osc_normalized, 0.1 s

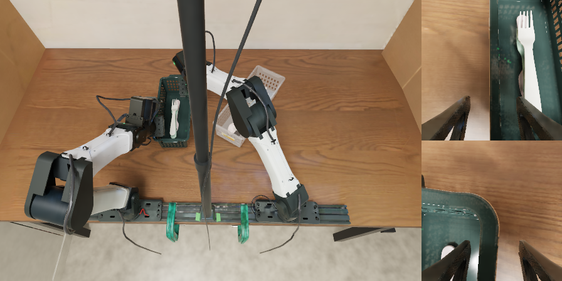R 470 75 47, 45 16 -88, 9 -99 -13, 47. L 298 196 77, 64 -6 -77, -2 -100 6, 47. Camera -182 -16 838, 48 1 -88, 1 -100 -1

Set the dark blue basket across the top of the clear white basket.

[0.000, 0.000, 0.000, 0.000, 0.000, 0.000, -0.03, 0.000, -0.001, 0.003, 0.000, 0.000, 0.000, -0.04]
